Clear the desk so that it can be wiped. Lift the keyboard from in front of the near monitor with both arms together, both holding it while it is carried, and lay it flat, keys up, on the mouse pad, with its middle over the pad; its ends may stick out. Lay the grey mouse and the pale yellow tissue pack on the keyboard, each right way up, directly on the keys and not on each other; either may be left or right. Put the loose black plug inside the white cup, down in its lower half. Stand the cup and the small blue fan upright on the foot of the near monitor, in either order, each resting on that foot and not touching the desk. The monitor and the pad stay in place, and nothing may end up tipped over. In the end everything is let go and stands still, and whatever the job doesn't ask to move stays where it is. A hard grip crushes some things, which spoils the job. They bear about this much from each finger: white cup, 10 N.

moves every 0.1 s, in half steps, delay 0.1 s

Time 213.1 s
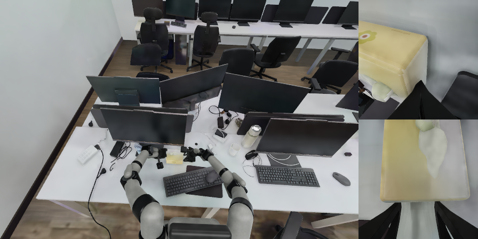C550 R520789392438578503506501600044e587717314 L488788397545584530411546506000e450701315

R483466478 L524472477
R484466476 L524470477
R486464470 L523468470
R487464464 L525468464501502494500
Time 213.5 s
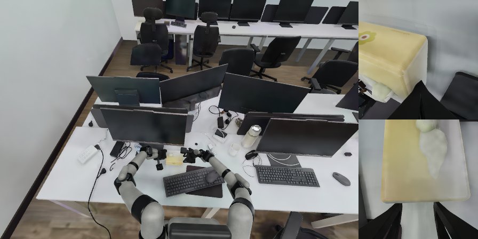C550 R520786388437578503506501600043e592716312 L488785392545584529411545506000e445699312

R487470471502494501500 L525474471501502494500
R487476480502494501500 L524480480
R488478485 L526482485
R488480485 L527484486
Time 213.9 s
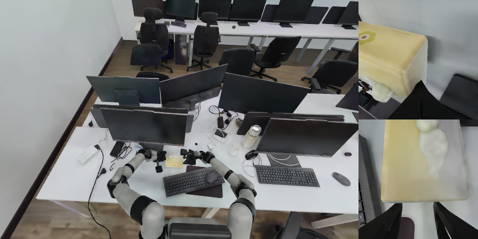C550 R520783382437578502506501600043e596715310 L487781387546584530411546506000e440695308

R488482485 L526486488
R489484488 L526486488
R487484487 L526486488
R486484492 L524488491
